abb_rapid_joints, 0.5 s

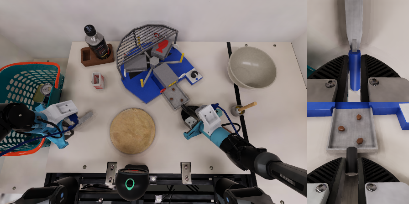R joints 4 92 -10 -36 -43 10, 286 -162 16, 66 46 -59, 57 -82 0, 16. L joints 3 80 -41 0 56 55, 204 304 37, 0 0 -100, -77 -63 -1, 15. Camera 145 -25 588, 30 0 -95, 1 -100 0
T_ROB_R: MoveAbsJ [4.1,92.1,-10.0,-35.7,-42.8,9.7], vmax, fine, tool0;
T_ROB_R: g_MoveTo 15.9;
T_ROB_L: MoveAbsJ [3.3,79.5,-40.6,0.1,55.6,55.3], vmax, fine, tool0;
T_ROB_L: g_MoveTo 15.0;

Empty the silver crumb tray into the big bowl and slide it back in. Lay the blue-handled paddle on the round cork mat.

T_ROB_R: MoveAbsJ [0.1,88.8,-6.4,-39.9,-43.8,9.6], vmax, fine, tool0;
T_ROB_R: g_MoveTo 0.0;
T_ROB_L: MoveAbsJ [-1.7,77.3,-44.2,0.2,61.2,43.4], vmax, fine, tool0;
T_ROB_L: g_MoveTo 0.0;
